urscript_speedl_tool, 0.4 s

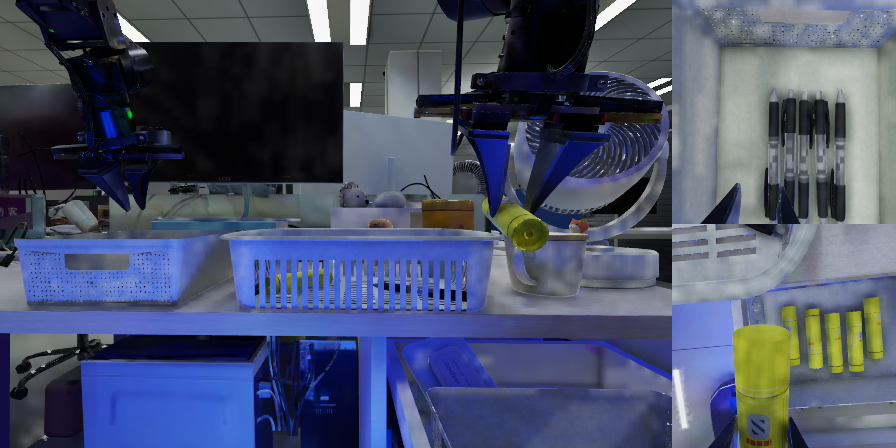R 143 -9 306, -2 95 32, 99 7 -14, 23. L -288 -20 537, 0 89 46, 100 0 -1, 19. Camera 103, 0 2 100, 100 0 0

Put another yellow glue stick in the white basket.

speedl(in_tool([-0.122, 0.057, 0.227, -0.03, 0.00, -0.19]), a=5) # right
rq_move(255) # right
speedl(in_tool([0.000, 0.000, 0.000, 0.00, 0.00, 0.00]), a=5) # left
rq_move(198) # left
